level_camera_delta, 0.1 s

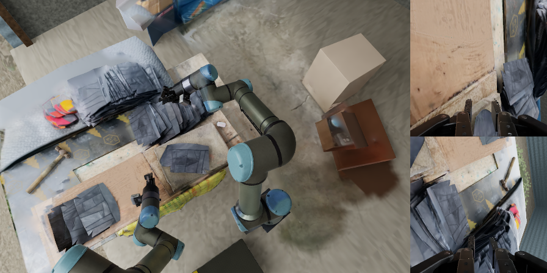R -210 1089 708, -77 64 -3, -64 -77 -3, 21. L -270 1271 370, -17 64 75, -21 -77 61, 29. Camera 1372, 0 91 42, 100 0 0

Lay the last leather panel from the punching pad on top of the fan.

R500500500500500500501 L632512515500531499499
